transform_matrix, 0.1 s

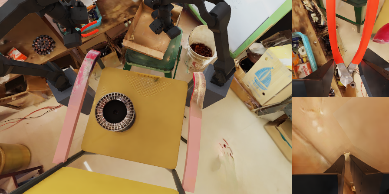R 281 -148 85, -2 -18 -98, 85 51 -11, 5. L 158 248 279, 17 -15 -97, -98 -13 -15, 35. Camera -294 -11 903, 25 -1 -97, -3 -100 0
right matrix: -0.520 0.854 -0.023 0.281 0.842 0.508 -0.181 -0.148 -0.143 -0.113 -0.983 0.085; gripper: 0.005
left matrix: 0.101 -0.980 0.171 0.158 -0.980 -0.128 -0.155 0.248 0.173 -0.152 -0.973 0.279; gripper: 0.035

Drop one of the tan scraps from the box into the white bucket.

right matrix: -0.519 0.854 -0.021 0.281 0.842 0.508 -0.180 -0.148 -0.143 -0.111 -0.983 0.119; gripper: 0.000
left gripper: 0.000
